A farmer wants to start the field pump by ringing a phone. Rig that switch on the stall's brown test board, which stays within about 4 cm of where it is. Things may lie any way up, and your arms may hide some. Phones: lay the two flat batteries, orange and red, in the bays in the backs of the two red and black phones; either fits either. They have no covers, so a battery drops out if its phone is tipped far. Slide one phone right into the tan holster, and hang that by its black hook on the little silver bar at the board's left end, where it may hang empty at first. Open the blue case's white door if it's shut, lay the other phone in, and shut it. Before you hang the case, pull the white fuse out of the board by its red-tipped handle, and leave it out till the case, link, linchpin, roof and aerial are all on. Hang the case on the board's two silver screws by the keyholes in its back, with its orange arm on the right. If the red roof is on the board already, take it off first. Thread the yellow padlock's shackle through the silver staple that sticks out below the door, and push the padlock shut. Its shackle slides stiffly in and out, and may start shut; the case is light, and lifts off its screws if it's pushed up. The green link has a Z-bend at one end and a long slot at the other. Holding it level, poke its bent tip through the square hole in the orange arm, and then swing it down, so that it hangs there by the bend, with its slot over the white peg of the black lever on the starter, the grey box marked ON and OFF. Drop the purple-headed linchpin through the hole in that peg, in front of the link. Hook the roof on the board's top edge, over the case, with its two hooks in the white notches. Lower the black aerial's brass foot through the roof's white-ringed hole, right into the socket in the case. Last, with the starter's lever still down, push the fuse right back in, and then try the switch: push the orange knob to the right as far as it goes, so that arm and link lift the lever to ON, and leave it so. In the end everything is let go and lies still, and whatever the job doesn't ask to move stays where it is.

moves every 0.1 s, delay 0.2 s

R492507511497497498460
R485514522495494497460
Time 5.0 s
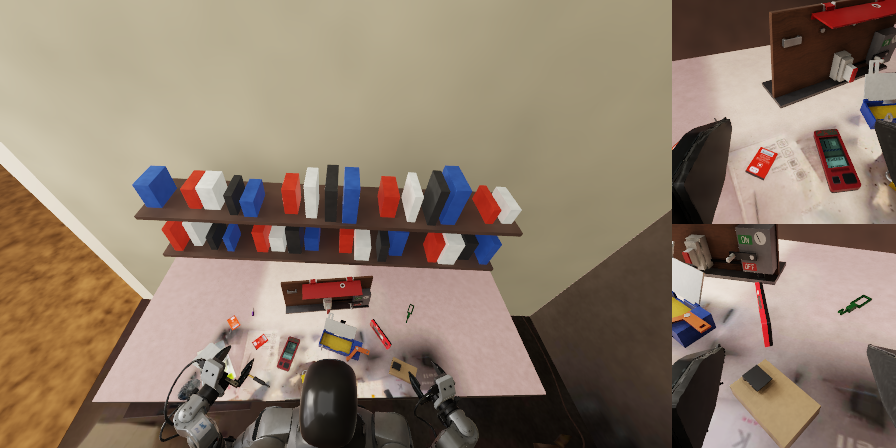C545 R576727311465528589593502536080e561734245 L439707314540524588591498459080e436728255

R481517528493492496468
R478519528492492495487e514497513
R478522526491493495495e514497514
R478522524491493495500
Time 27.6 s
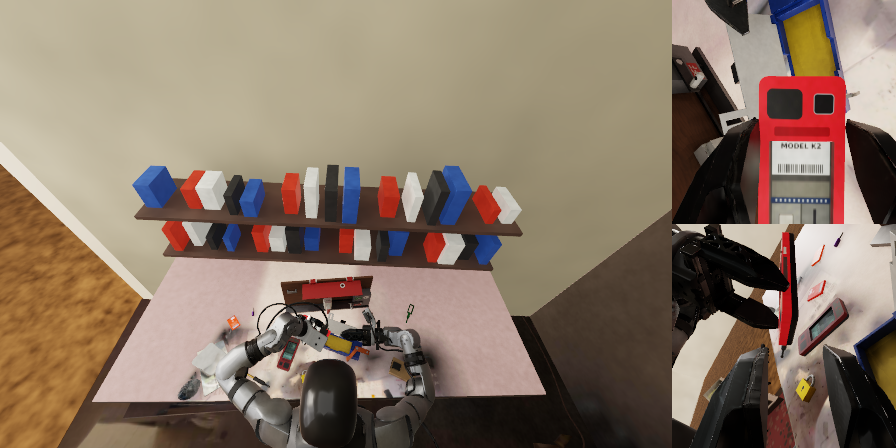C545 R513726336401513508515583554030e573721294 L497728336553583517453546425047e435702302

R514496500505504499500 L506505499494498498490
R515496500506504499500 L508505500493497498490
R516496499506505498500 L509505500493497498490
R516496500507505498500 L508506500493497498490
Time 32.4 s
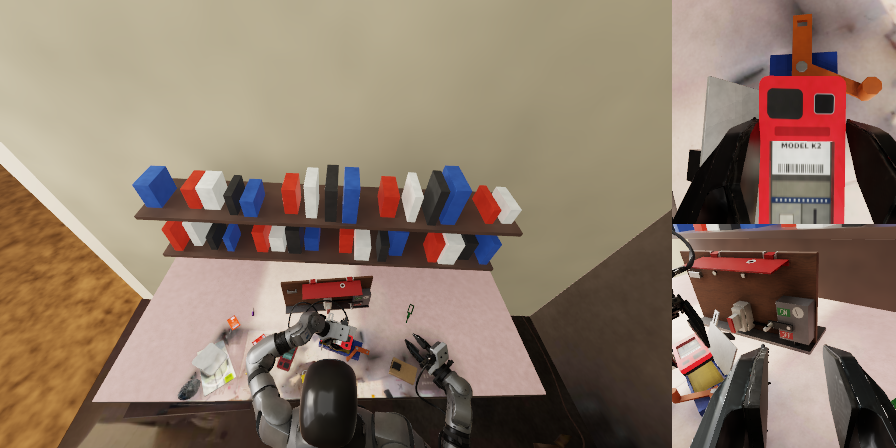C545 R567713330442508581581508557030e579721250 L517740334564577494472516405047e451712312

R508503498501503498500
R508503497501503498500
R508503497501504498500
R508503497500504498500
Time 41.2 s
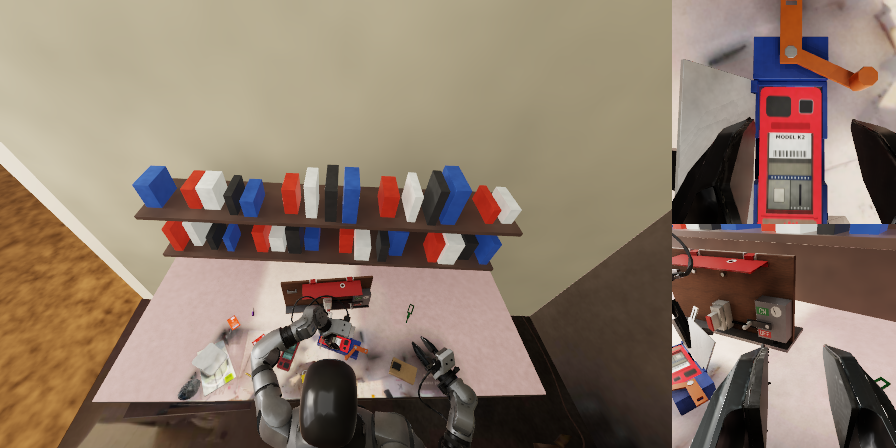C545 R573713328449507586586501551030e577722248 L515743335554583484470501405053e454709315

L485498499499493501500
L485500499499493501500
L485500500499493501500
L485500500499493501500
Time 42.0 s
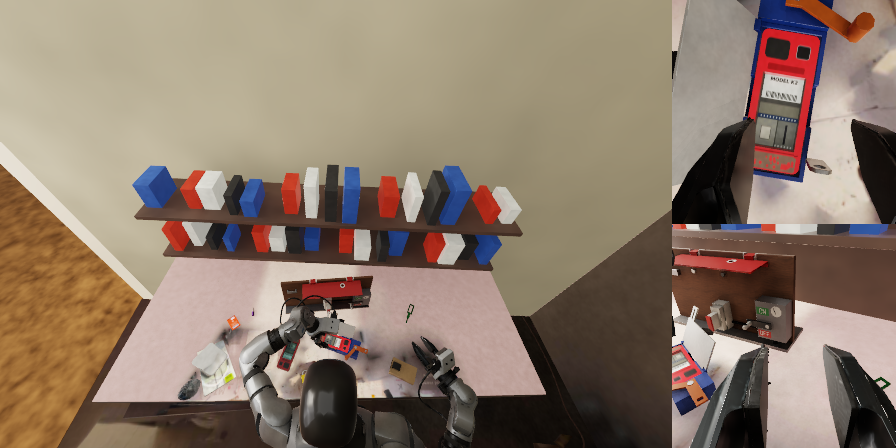C545 R573713328449507586586501551030e577722248 L503741336552585492487499401053e446707311

L484501500500493501500
L488501500500494501500
L487502500500495501500
L485503500499494502500
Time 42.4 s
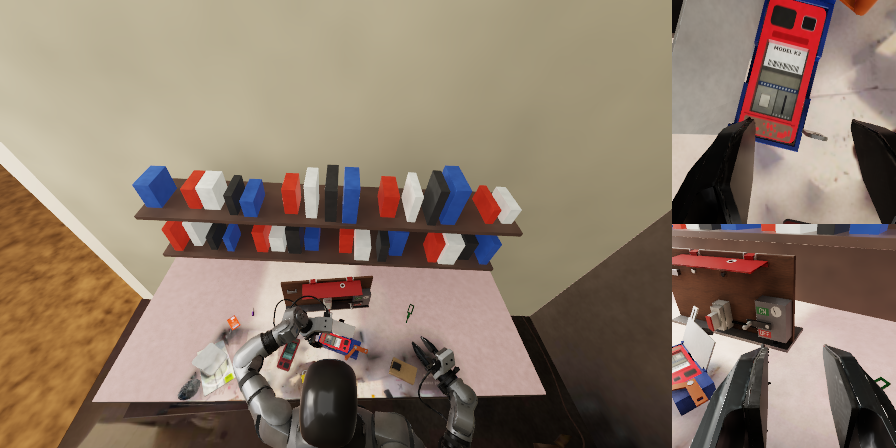C545 R573713328449507586586501551030e577722248 L498741336551586495494498400053e443707309

L483503501499494502500
L484503500499494502500
L483503500499494501500
L483503500499493501500
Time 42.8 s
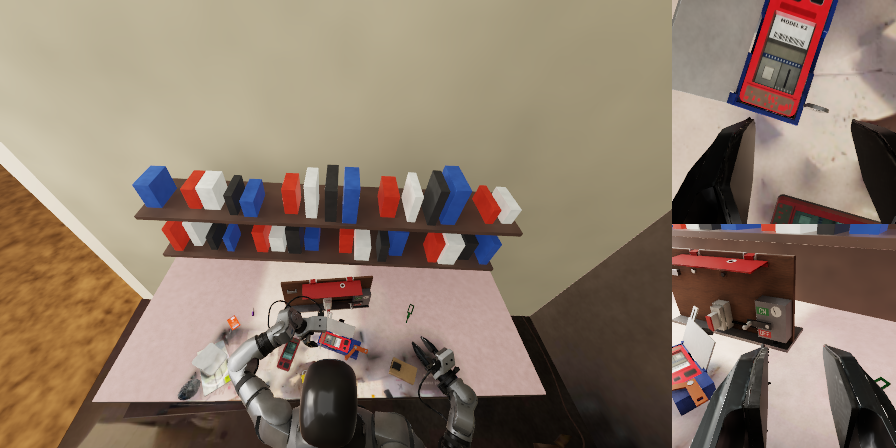C545 R573713328449507586586501551030e577722248 L492741337549587499501498400053e440706306

L484503501500493501500
L485503501500494502500
L484503501500494502500
L483504501499494502500
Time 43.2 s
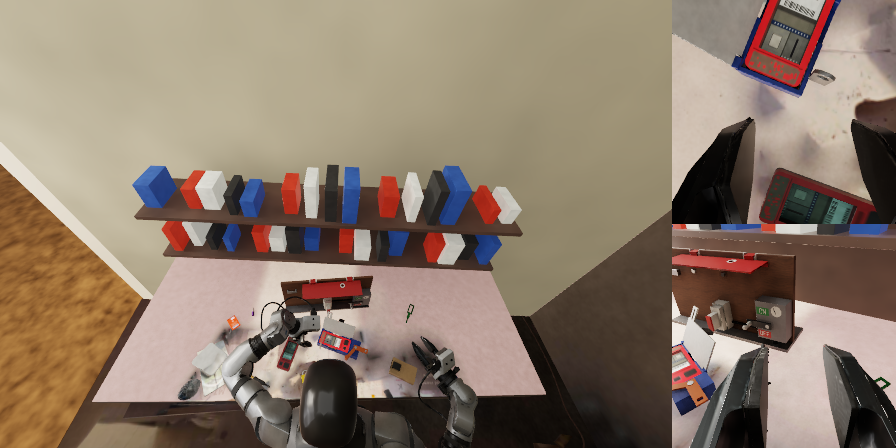C545 R573713328449507586586501551030e577722248 L487741337548587502508498400053e437705303

L482504501499493502500
L482504501499493502500
L482504502499493502500
L482504502499493502500
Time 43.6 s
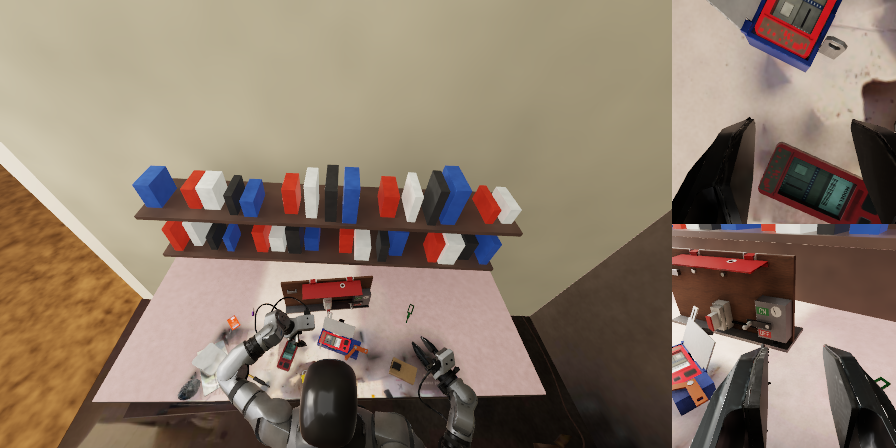C545 R573713328449507586586501551030e577722248 L480742338546589505516498401053e434704300

L482504502499493502500
L481504501499493502500
L481504501500493502500
L481504501500493502500
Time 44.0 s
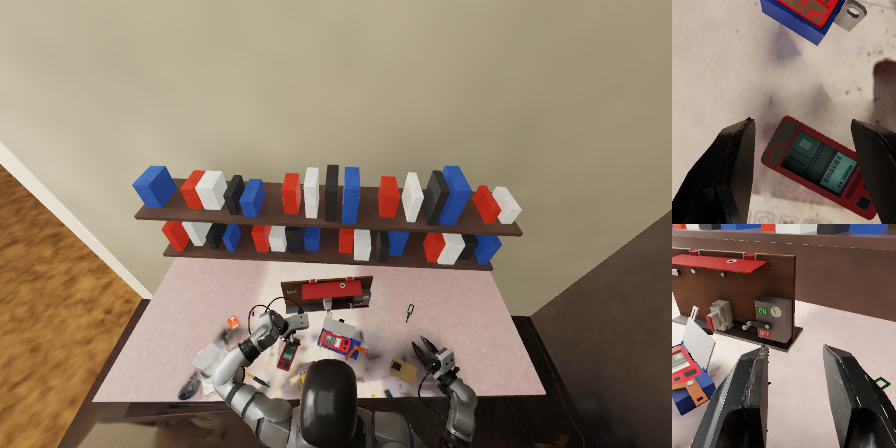C545 R573713328449507586586501551030e577722248 L475742338543590508523497403053e433704298

L482503501499494502500
L481503502499494502500
L481504501499493502500
L481504500499493502500
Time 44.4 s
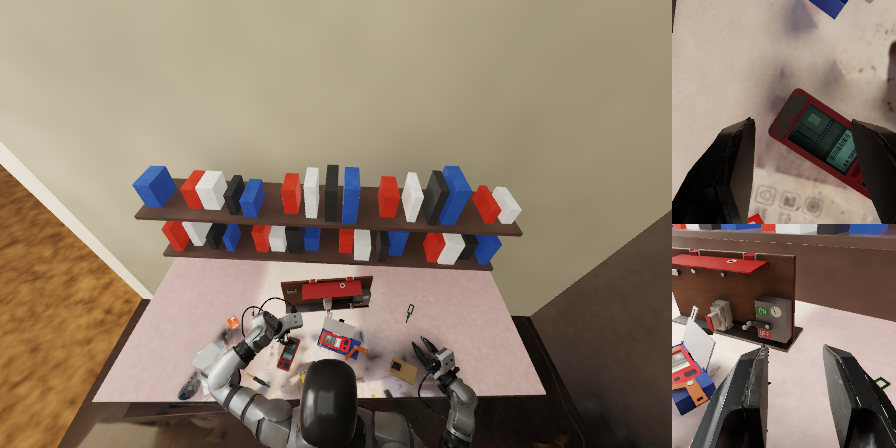C545 R573713328449507586586501551030e577722248 L470743339541591511530498405053e431703295

L481504500499493502500
L480504500499493502500
L480504500498493502500
L480503500498493503500
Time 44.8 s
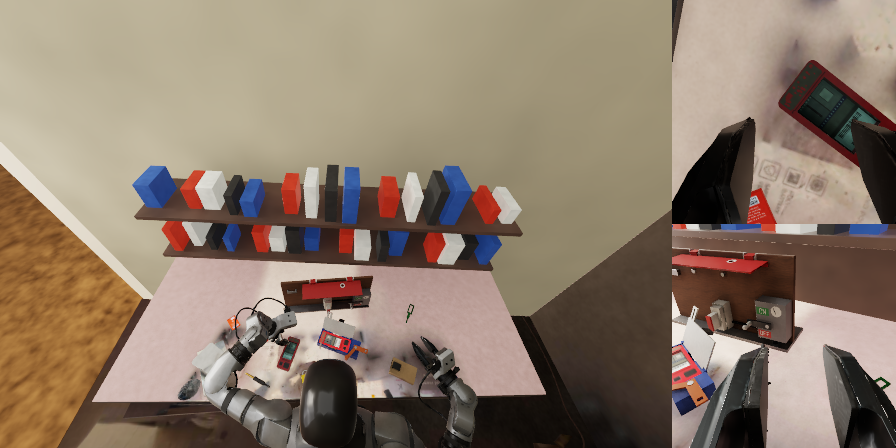C545 R573713328449507586586501551030e577722248 L463744339538592513537498407053e430701293

L480504500498493503500
L481504499498493503500
L480505498498493503500
L479505497498493503500
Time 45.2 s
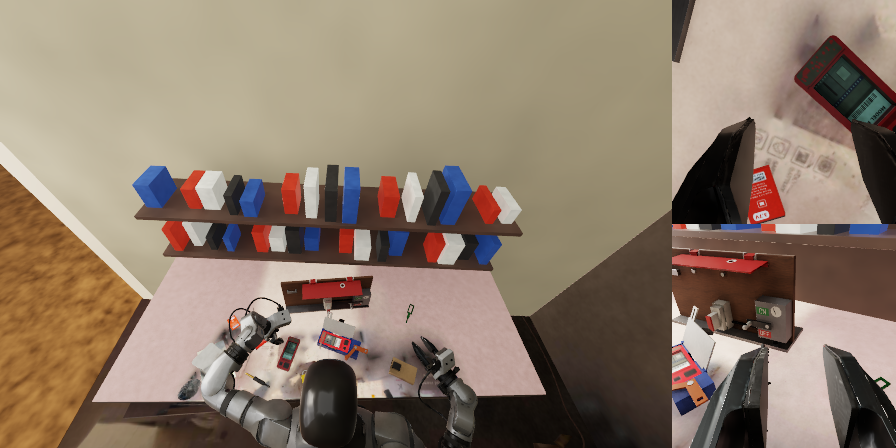C545 R573713328449507586586501551030e577722248 L458743340535593515544498410053e429700291

L478505497498492503500
L479503498498492503500e498502495
L480503498498493503500e498503495
L480503499499493504500
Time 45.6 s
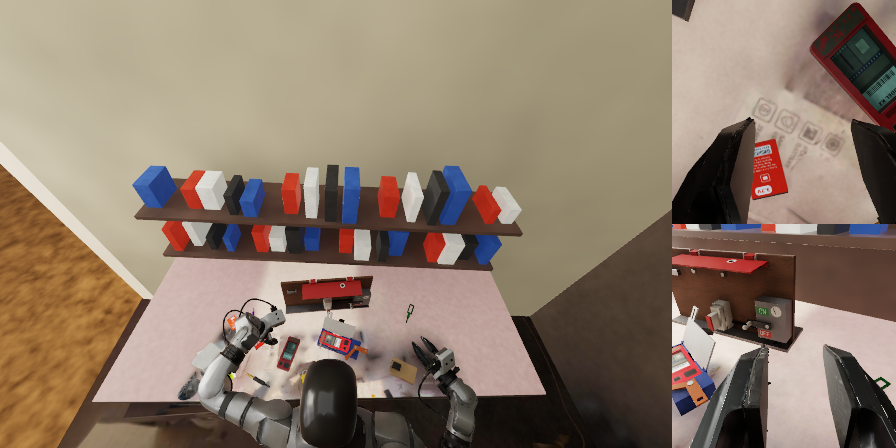C545 R573713328449507586586501551030e577722248 L452744340531594515551497414053e428700290

L482502498499494503500
L485502498499495503500
L486502498499495503500
L486503497499495503500
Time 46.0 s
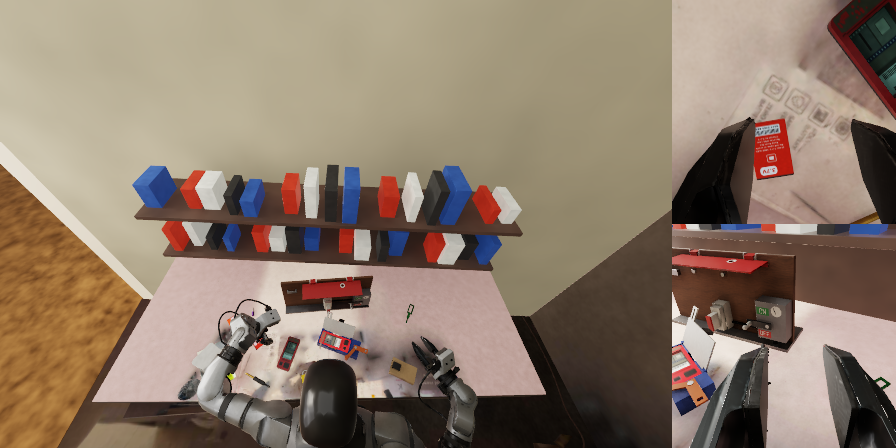C545 R573713328449507586586501551030e577722248 L447744340528594517556498417053e428700289

L485503497498495503500
L486503497498495502500
L486503497498495503500
L487504496498496503500
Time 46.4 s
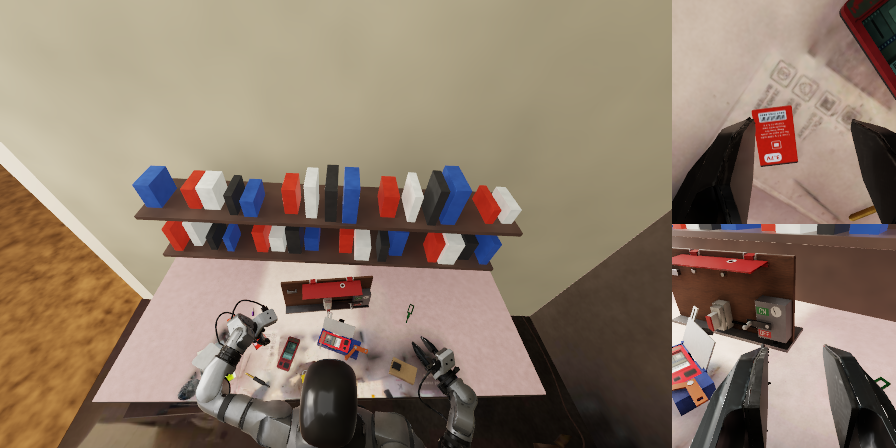C545 R573713328449507586586501551030e577722248 L445744340527595517558498419053e427699288

L487504496498496503500
L487504496498496502500
L488504496498496502500
L489504496498496502500
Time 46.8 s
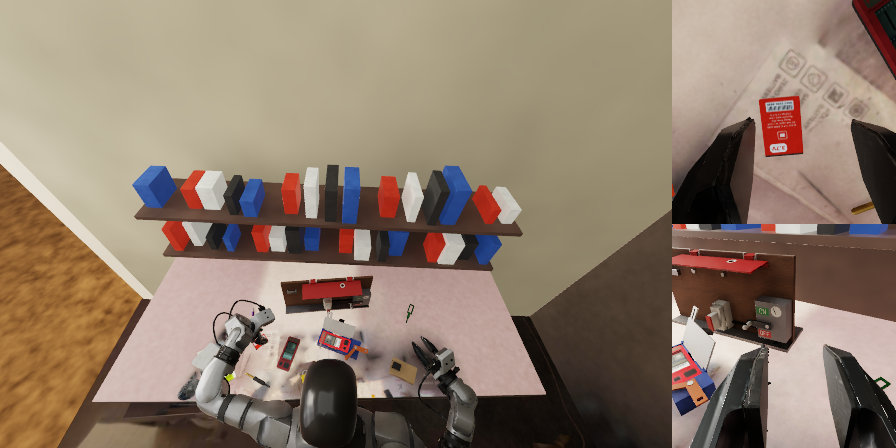C545 R573713328449507586586501551030e577722248 L442744339525595518561499421053e427699288

L489503496498497502500
L489503496498496503500
L488504496498496503500
L488504496498496503500
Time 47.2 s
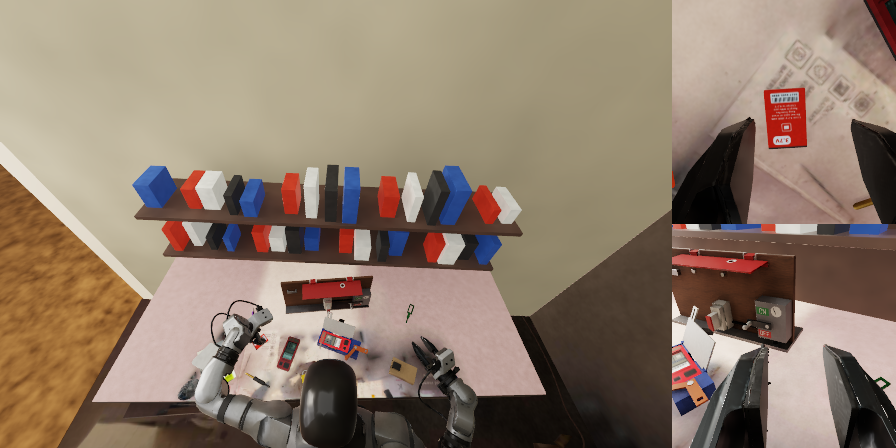C545 R573713328449507586586501551030e577722248 L440744339524595518563498423053e427699287

L488504496498497503500
L488504496498497503500
L488504496498497503500
L489504496498497502500
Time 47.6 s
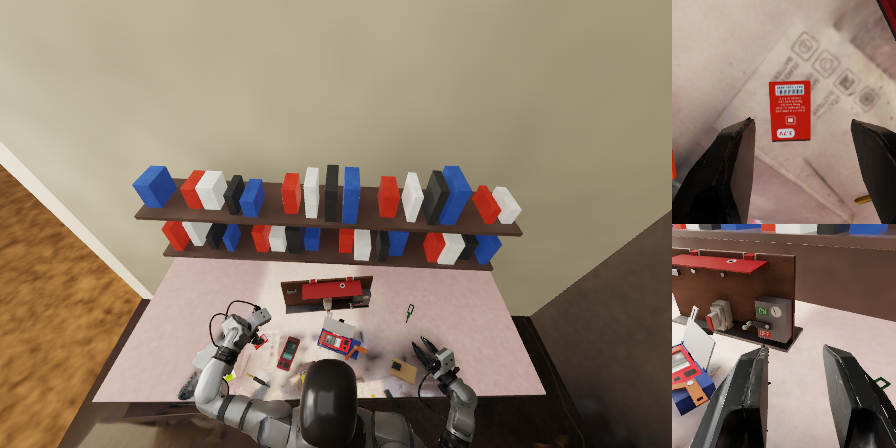C545 R573713328449507586586501551030e577722248 L439745339522596518565499424053e427698287

L491504496498497502500
L493503496498498502500
L493503496498498502500
L493503496
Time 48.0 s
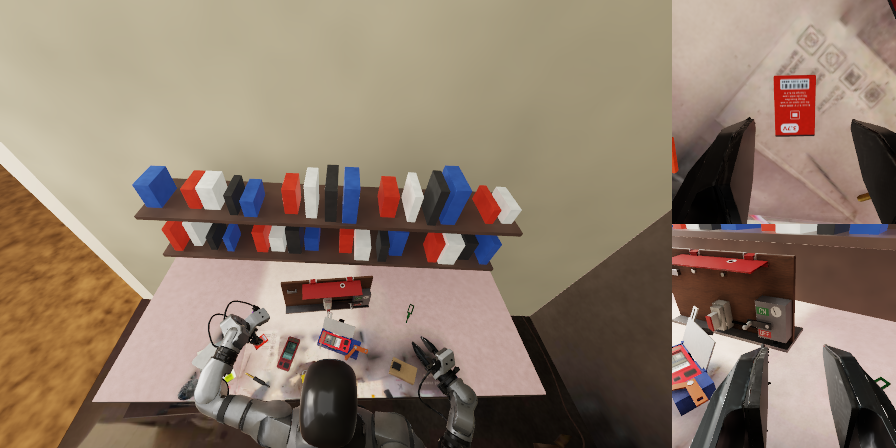C545 R573713328449507586586501551030e577722248 L438745339522596518566499425053e427698287

L493503497
L495503497
L497502498
L498501499
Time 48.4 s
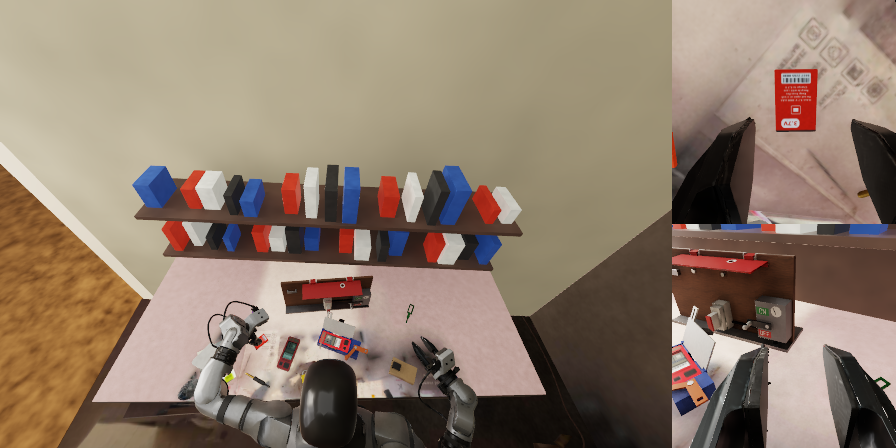C545 R573713328449507586586501551030e577722248 L437745339521596517567499426053e427698287

hold
hold
hold
hold
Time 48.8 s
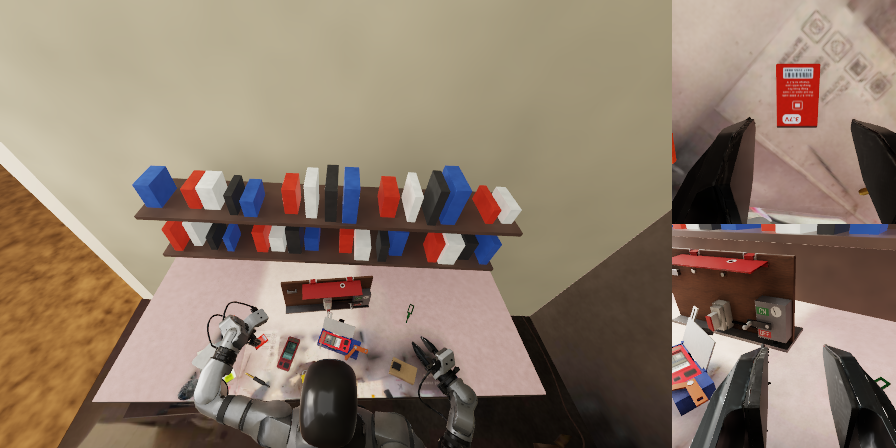C545 R573713328449507586586501551030e577722248 L436745338520597516567499426053e427698287

L501505500
L501510501
L502512502
L504511503501501500500
L503510502
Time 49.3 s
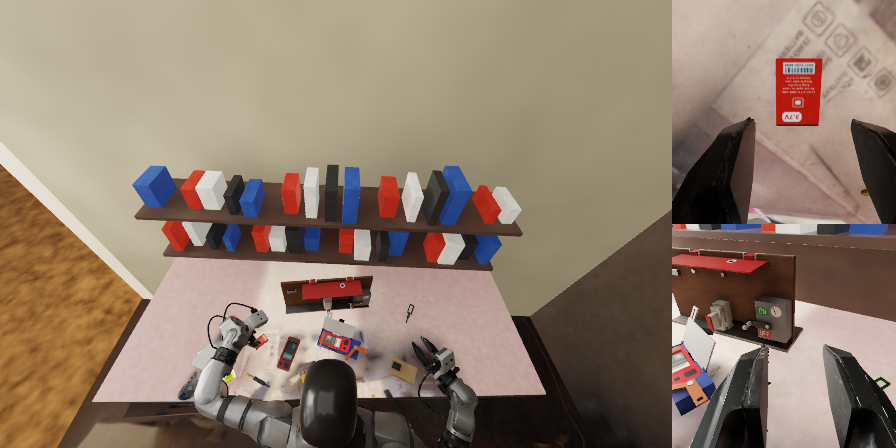C545 R573713328449507586586501551030e577722248 L436748338519597516568499426053e427699287

L504509502
L504508502500500500500
L504506503
L503506502
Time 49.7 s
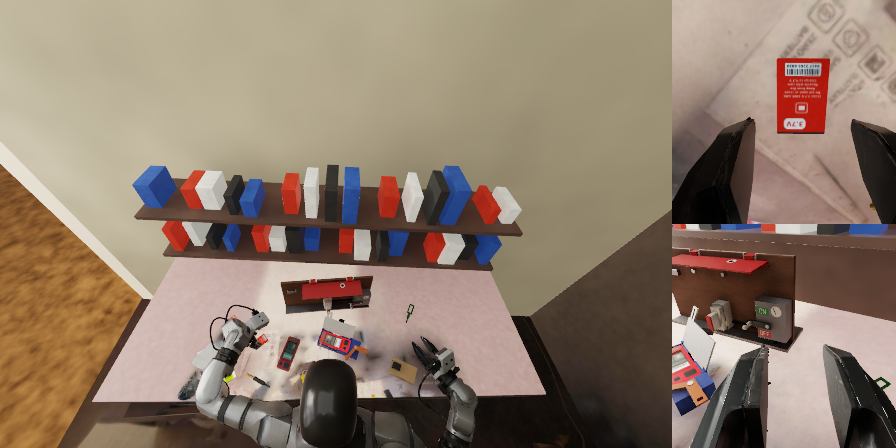C545 R573713328449507586586501551030e577722248 L436751338518597516568500426053e427701287

L502505502
L502505501
L502506501
L503505501
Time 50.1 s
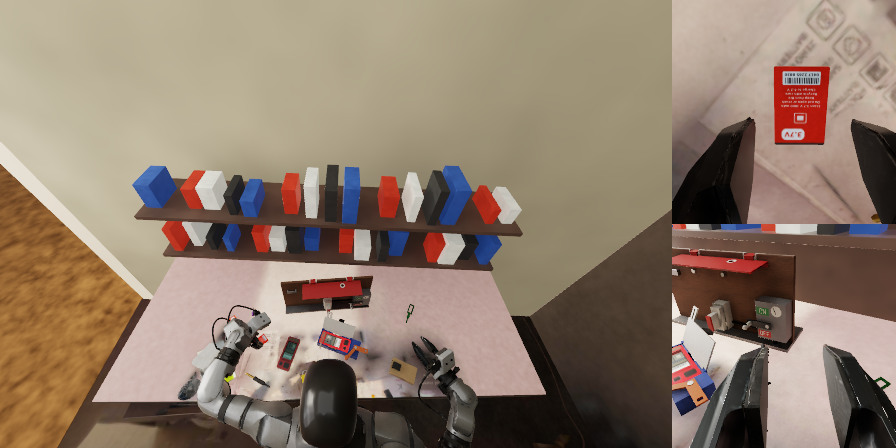C545 R573713328449507586586501551030e577722248 L436754338518597516568500427053e427702288

L503505502
L502505501
L503506502
L503506501
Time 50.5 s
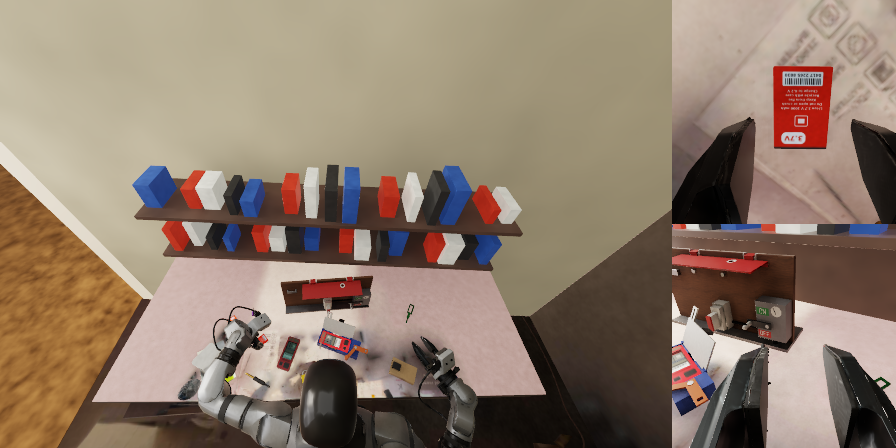C545 R573713328449507586586501551030e577722248 L436755338518597516568499427053e428703288

L503505502
L502505501
L503505502
L502505501
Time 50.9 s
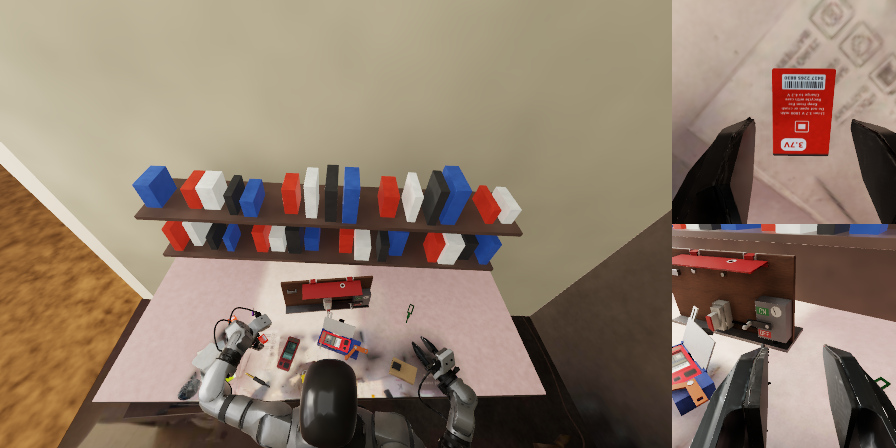C545 R573713328449507586586501551030e577722248 L437757338518597516568499427053e428704288

L502504501
L502502501
L502501501
L502502500
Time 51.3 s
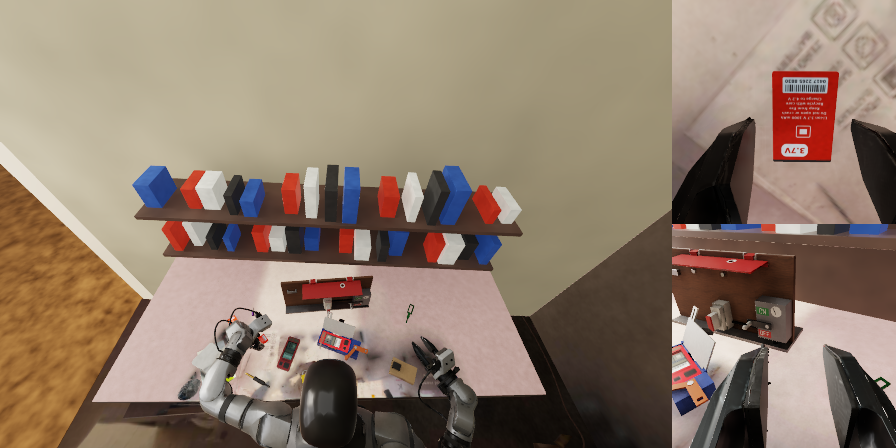C545 R573713328449507586586501551030e577722248 L437758339518597516568500427053e428704288

L503502500
L503501501
L502501500
L502501500
L501501499
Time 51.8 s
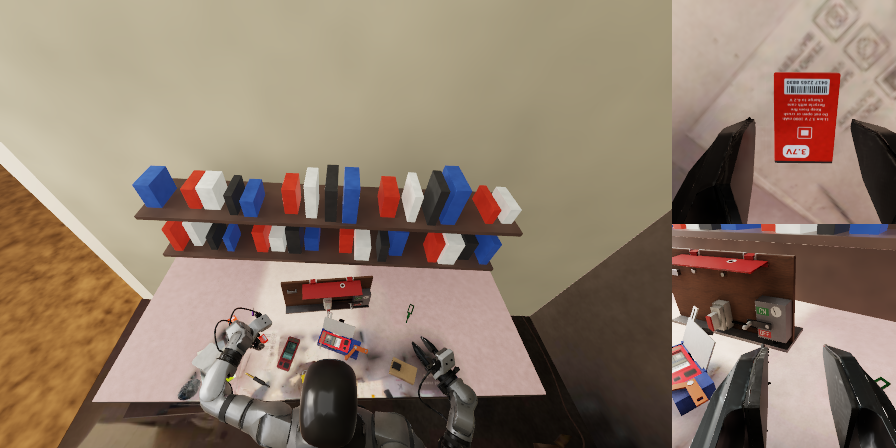C545 R573713328449507586586501551030e577722248 L437758339518597516568500427053e428704288

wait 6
L501501500500500500469
L501501500500500500469
L499499499499500500483
L499499499499500500490
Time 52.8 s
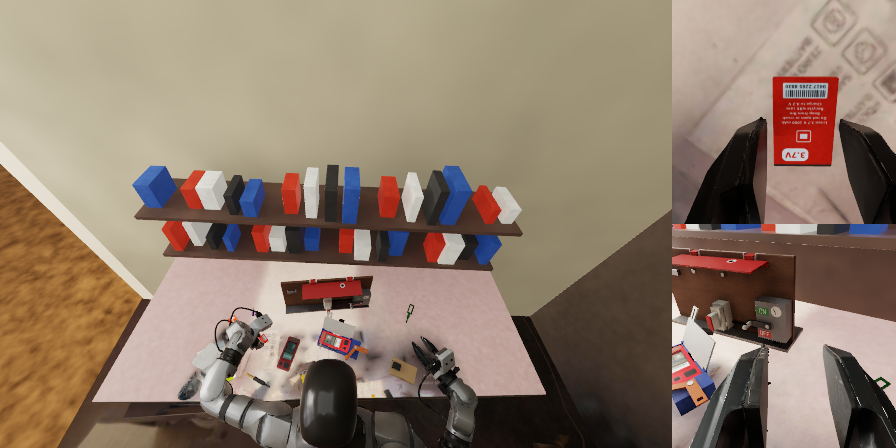C545 R573713328449507586586501551030e577722248 L437758339518597516568500426033e428705288

L499499499500500500490
L499499499500500501490
hold
hold
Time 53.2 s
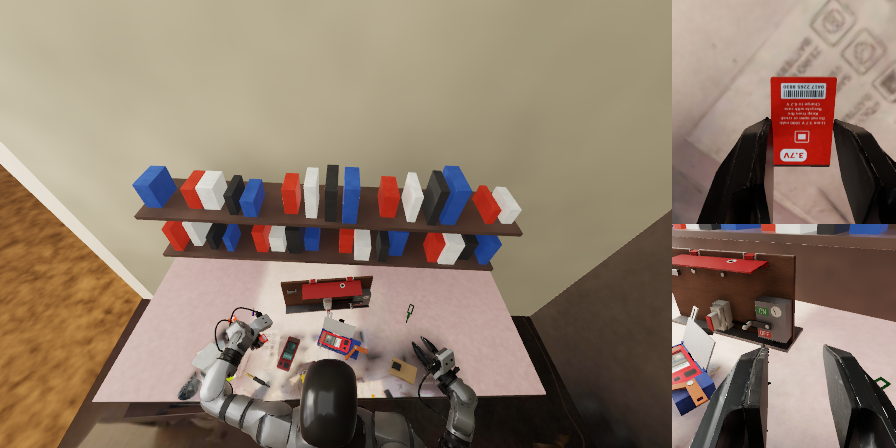C545 R573713328449507586586501551030e577722248 L437758339518597516568500426033e428704288

hold
hold
L500493500
L501487500
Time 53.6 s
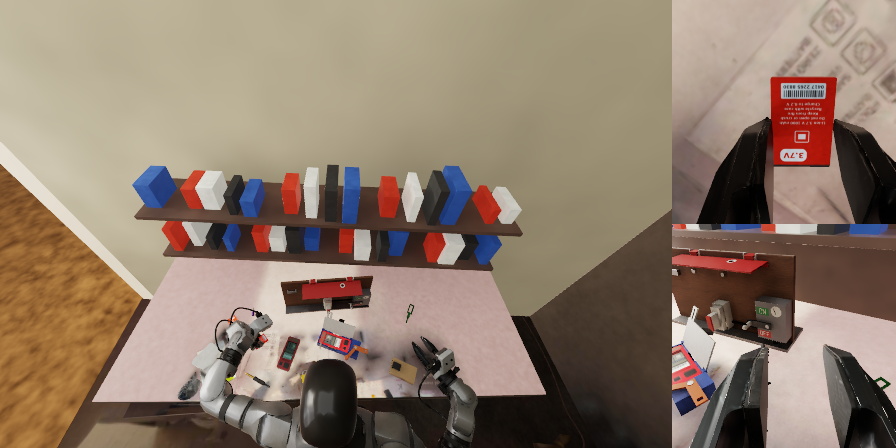C545 R573713328449507586586501551030e577722248 L437758339518597516568500426033e428704288

L502482502
L501479504502501500490
L501480503
L500483503
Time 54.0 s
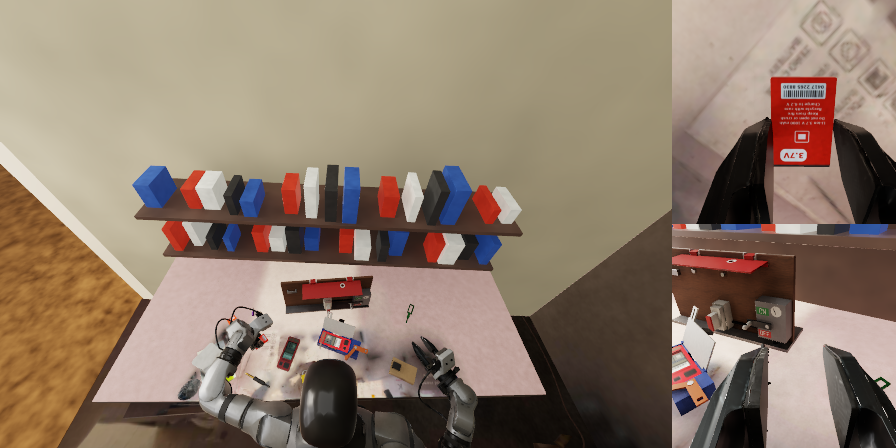C545 R573713328449507586586501551030e577722248 L438755338518597515568498426033e428703288

L505487503502504501490
L510490504503506501490
L513491504503507501490
L514491505503507500490
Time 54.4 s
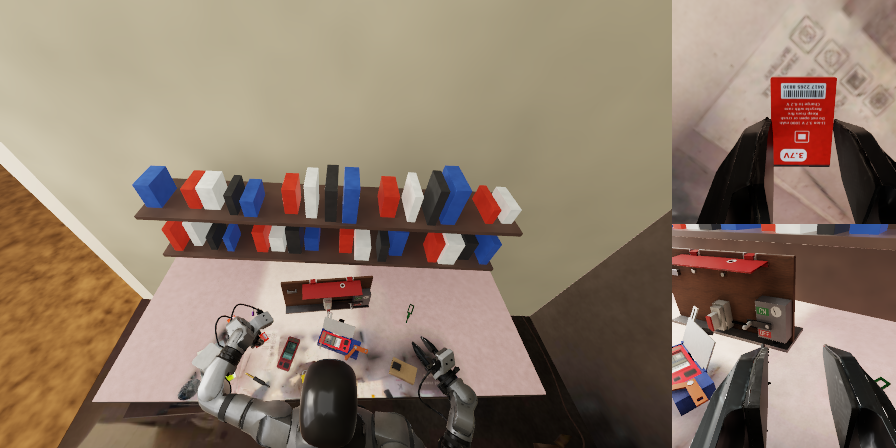C545 R573713328449507586586501551030e577722248 L440751338519597514565498424033e428701289

L515491505503507500490
L514493504502506500490
L514493504502506501490
L514493504503507500490
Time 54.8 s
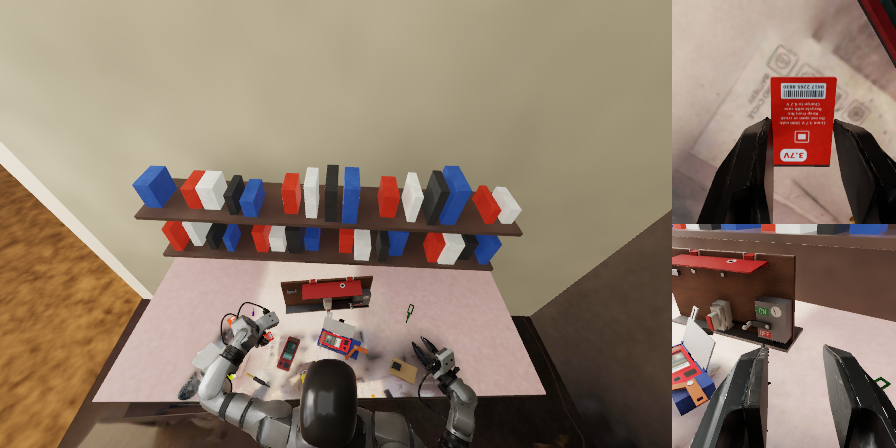C545 R573713328449507586586501551030e577722248 L446749338521597513558499419033e428701290

L515493503503507500490
L516493504503508500490
L517492504503508500490
L515493504503507500490
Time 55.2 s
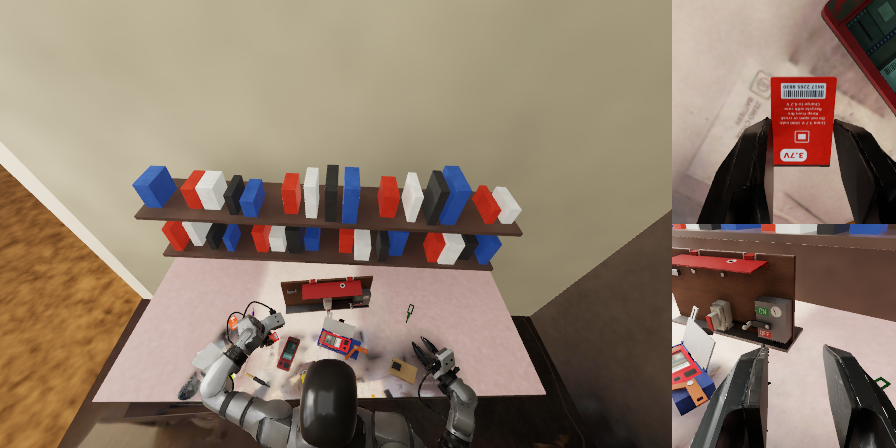C545 R573713328449507586586501551030e577722248 L450748338522597512553499415033e429701291

L515493504502507500490
L516492504502507500490
L516492504502508501490
L515492503502508501490
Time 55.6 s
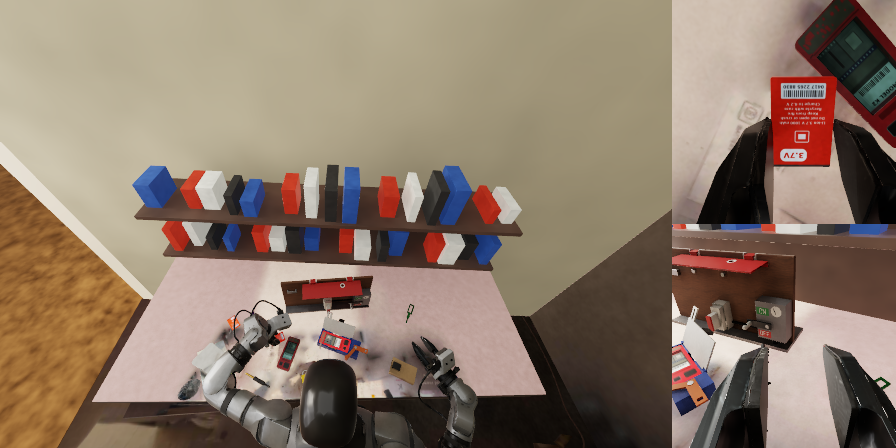C545 R573713328449507586586501551030e577722248 L456747338524596511545499411033e430702293

L515492504503508500490
L513493503503506500490
L514493504502507500490
L515492505502507500490
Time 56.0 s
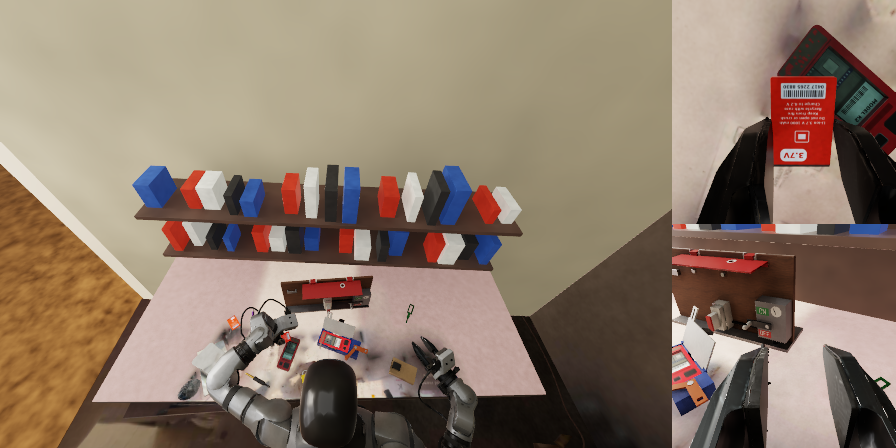C545 R573713328449507586586501551030e577722248 L461745338525596509537499407033e431702296

L516492506502508500490
L515492505502508500490
L516492506502508500490
L513493505502507500490
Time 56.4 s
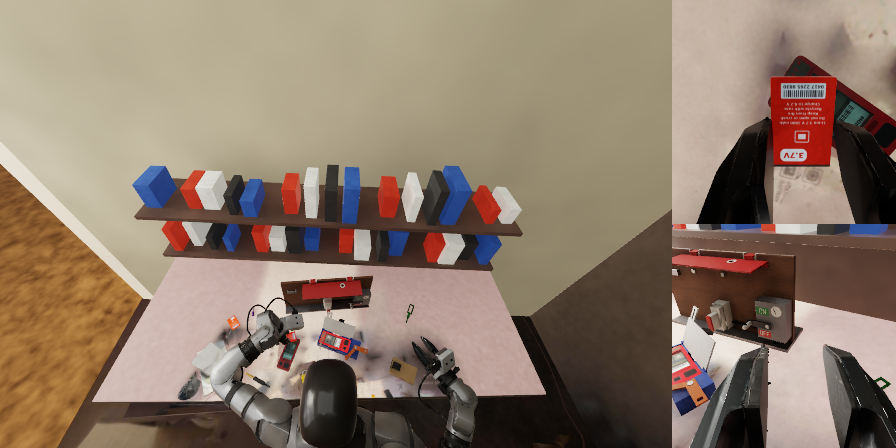C545 R573713328449507586586501551030e577722248 L467744338526596507528499404033e433702298

L514493506502507500490e505492508
L514493506503507500490e506491509
L517494506501508499490
L517496505501508500490
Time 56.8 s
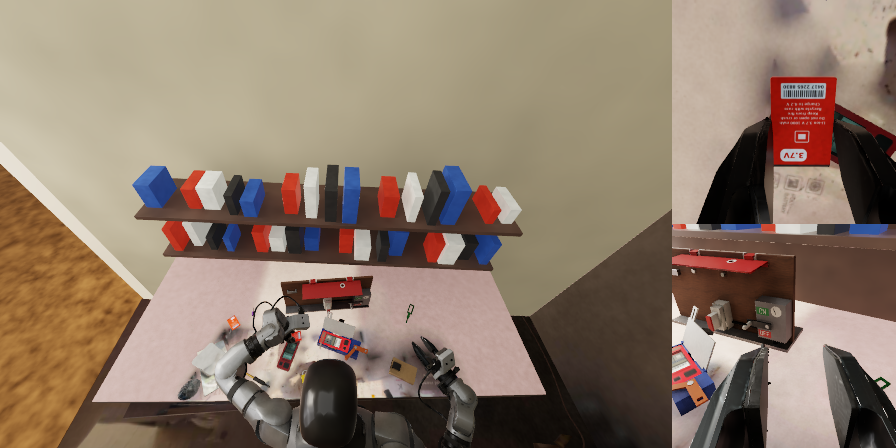C545 R573713328449507586586501551030e577722248 L472742338526596505520500402033e435701302

L517494506501508500490
L514494506502506500490
L514494507502506500490
L515495507502507500490
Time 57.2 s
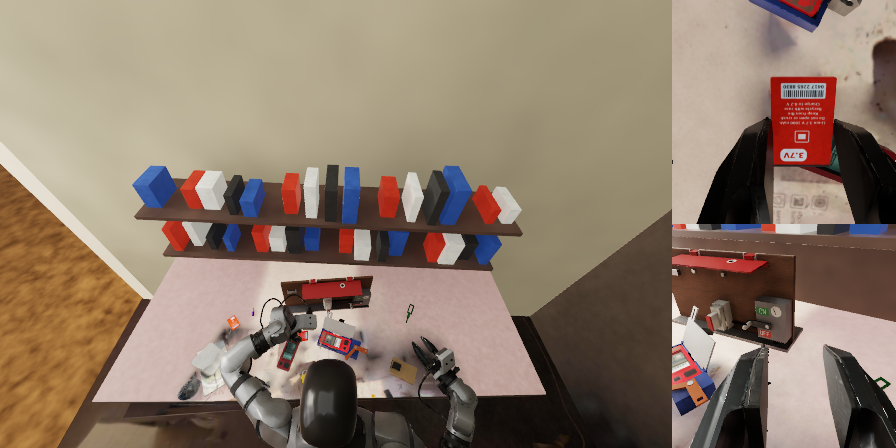C545 R573713328449507586586501551030e577722248 L478742338527596501510498401033e438700305

L517495507503508500490
L517495507503507500490e510490509
L517494507503507500490e510489509
L516496505501507499490
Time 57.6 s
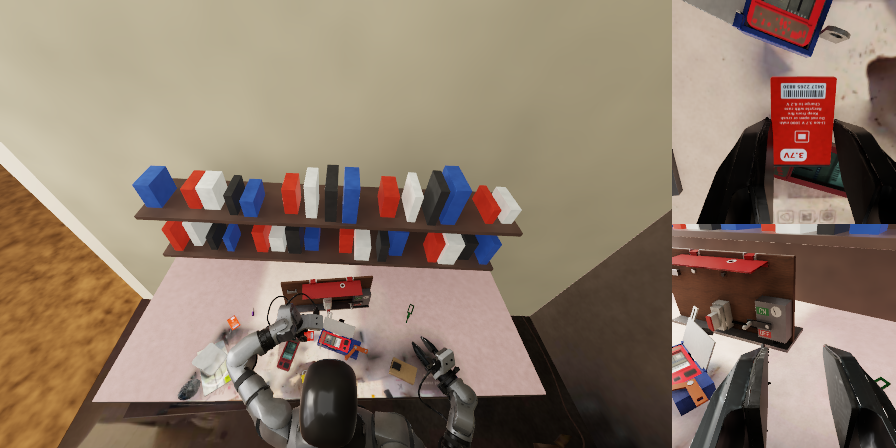C545 R573713328449507586586501551030e577722248 L484741339526596499501499400033e442699309

L517498504501507499490
L517496505502507499490
L518495505502508500490
L518495505503507500490
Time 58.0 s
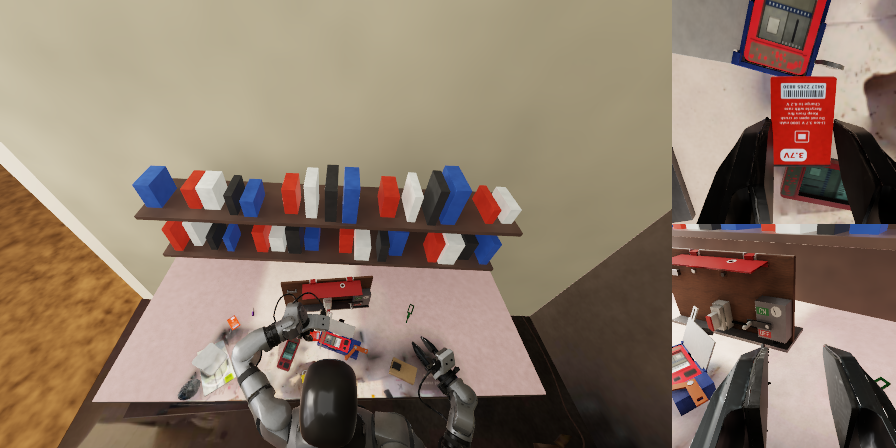C545 R573713328449507586586501551030e577722248 L489742339527596495493497400033e445698311

L518496506503507500490
L517496505503507500490
L517496505503507500490e512492507
L516496504503507499490e511492506
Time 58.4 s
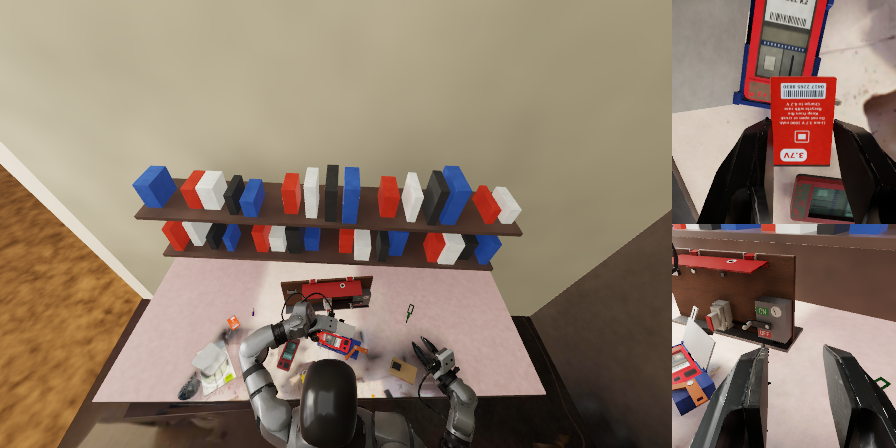C545 R573713328449507586586501551030e577722248 L495742339526596493485497401033e449698314

L516497503502506499490
L514498503502506499490
L513496504502505499490
L512496504503504499490
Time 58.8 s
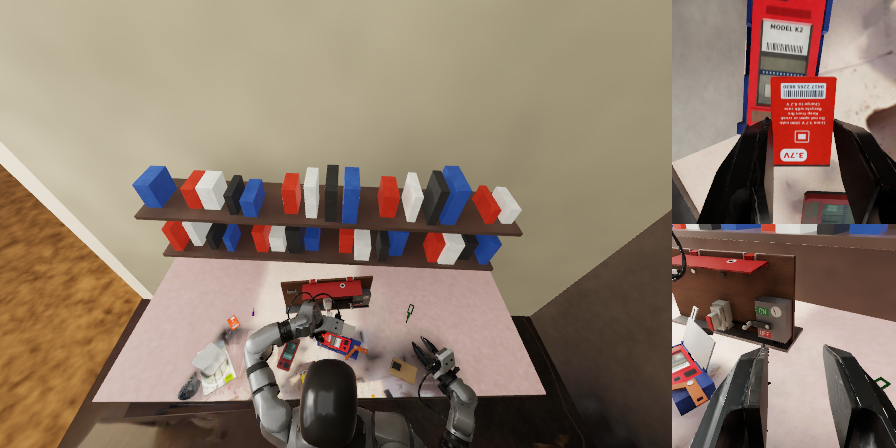C545 R573713328449507586586501551030e577722248 L499743338525596491478497403033e453697316

L512495504503504499490
L511495504503504499490
L510495505503504499490
L508494505503503499490
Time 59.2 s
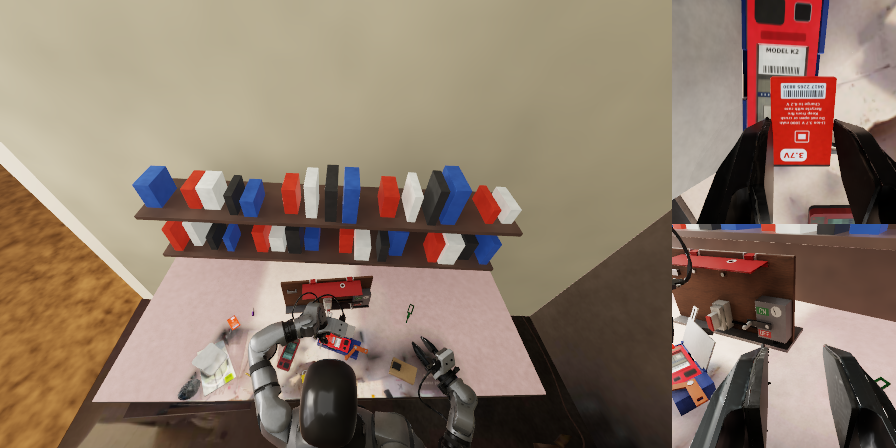C545 R573713328449507586586501551030e577722248 L503744337525596489473496404033e455698317

L506495506504502499490
L505497506504501499490
L505498505503502499490
L505500504503502499490e503495501
